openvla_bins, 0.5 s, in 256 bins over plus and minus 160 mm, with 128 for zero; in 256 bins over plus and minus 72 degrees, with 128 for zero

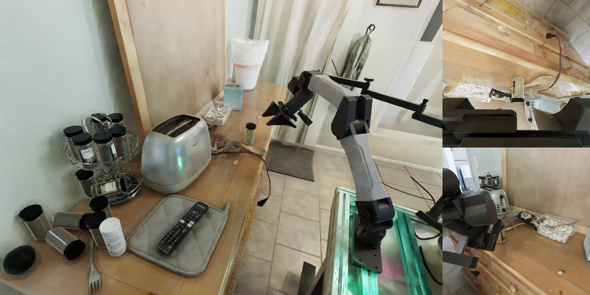R 195 -124 937, -65 65 40, 8 58 -81, 74. Camera 511, 4 -84 -54

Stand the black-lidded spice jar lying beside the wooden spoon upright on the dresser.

128 128 128 128 128 128 255
